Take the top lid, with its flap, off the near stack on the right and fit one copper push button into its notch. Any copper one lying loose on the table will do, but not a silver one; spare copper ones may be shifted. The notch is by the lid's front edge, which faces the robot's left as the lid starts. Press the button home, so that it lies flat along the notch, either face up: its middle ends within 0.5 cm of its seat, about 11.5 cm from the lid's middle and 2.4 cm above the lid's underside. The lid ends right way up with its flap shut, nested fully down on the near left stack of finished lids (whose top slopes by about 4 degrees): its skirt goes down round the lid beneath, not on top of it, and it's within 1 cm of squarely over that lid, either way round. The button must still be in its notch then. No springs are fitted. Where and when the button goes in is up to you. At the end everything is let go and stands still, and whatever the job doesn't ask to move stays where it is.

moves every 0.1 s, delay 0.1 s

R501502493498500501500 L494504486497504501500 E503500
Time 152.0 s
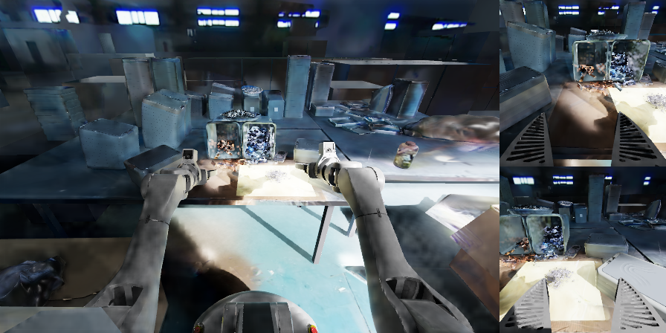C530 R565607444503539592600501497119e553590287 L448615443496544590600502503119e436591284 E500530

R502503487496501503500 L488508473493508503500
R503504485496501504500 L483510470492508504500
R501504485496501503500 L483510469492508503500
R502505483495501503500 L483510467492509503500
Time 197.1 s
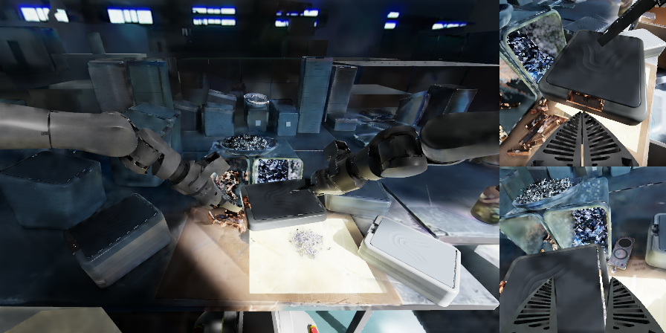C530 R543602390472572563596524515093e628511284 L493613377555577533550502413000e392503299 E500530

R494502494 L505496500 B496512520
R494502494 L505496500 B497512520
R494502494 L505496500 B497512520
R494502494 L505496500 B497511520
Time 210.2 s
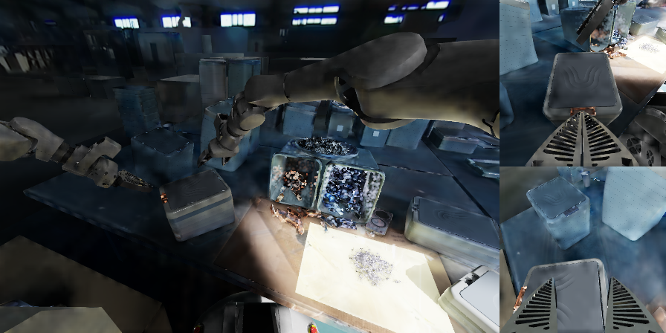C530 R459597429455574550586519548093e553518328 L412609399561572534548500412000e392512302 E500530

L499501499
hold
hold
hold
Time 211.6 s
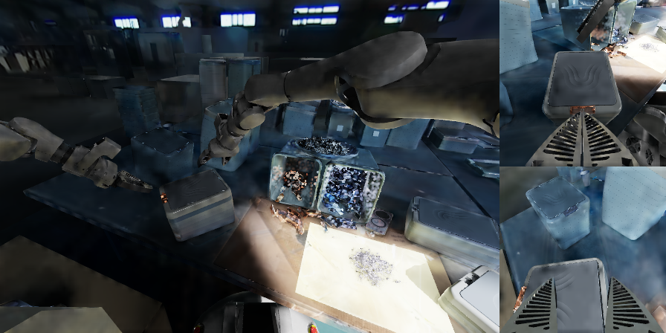C530 R459597429455574550586520547093e553518328 L412609399561572534549500413000e392512302 E500530

done
